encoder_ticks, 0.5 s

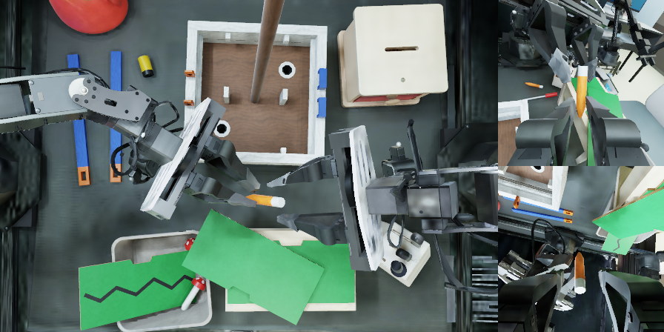R joints 3 -21 31 -1 26 170, -29 -48 264, -6 79 -62, -97 -20 -16, 38. L joints 15 -3 28 -86 41 -95, -23 -11 247, -48 -79 -37, -87 38 32, 11. Camera -2 3 701, 3 -3 -100, 0 -100 3
2086,1808,2406,2034,2344,3978,38,2215,2016,2370,1075,2513,962,11

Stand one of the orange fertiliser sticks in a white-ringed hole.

2085,1825,2391,2027,2327,3981,38,2214,2016,2370,1075,2513,962,0
